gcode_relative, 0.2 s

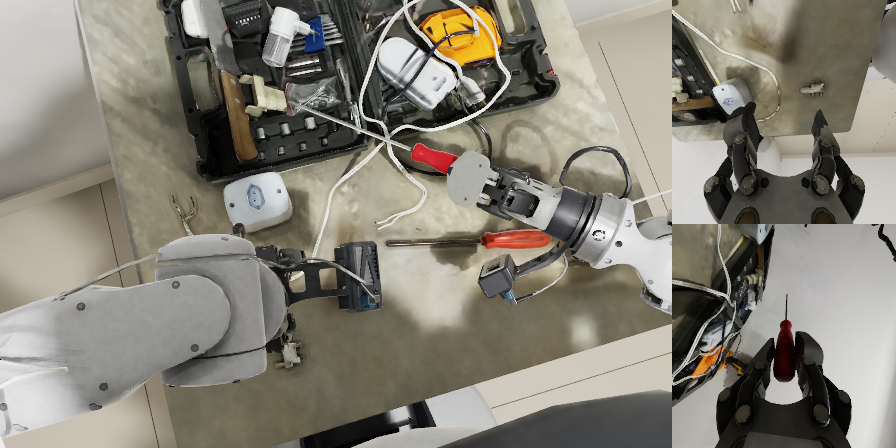R 356 -173 182, 66 74 -14, -29 42 86, 25. L 275 58 147, 5 -16 -99, -98 17 -8, 71. Camera 224 11 814, 17 -5 -98, -28 -96 0

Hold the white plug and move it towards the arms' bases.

T1 G91 G1 X0.0 Y0.0 Z0.0 A0.0 B0.0 C0.0 S0.0
T2 G91 G1 X-23.1 Y23.3 Z-25.8 A5.2 B1.7 C6.0 S72.3
